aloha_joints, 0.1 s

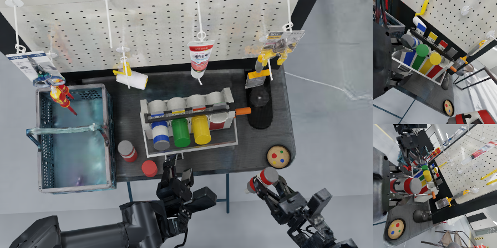R joints 13 -51 23 -106 -68 -2 7, 440 -209 199, 80 55 -25, 39 -78 -49, 44. L joints -56 30 -92 -105 57 45 53, 492 16 182, 84 -18 -51, -51 -57 -64, 59. Camera 280 4 1603, 22 -1 -97, -4 -100 0
[-0.979, 0.516, -1.605, -1.827, 0.998, 0.791, 0.926, 0.55, 0.222, -0.890, 0.407, -1.859, -1.182, -0.035, 0.115, 0.41]

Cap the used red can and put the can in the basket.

[-0.912, 0.541, -1.530, -1.810, 1.093, 0.743, 0.962, 0.54, 0.222, -0.890, 0.407, -1.859, -1.182, -0.035, 0.115, 0.00]
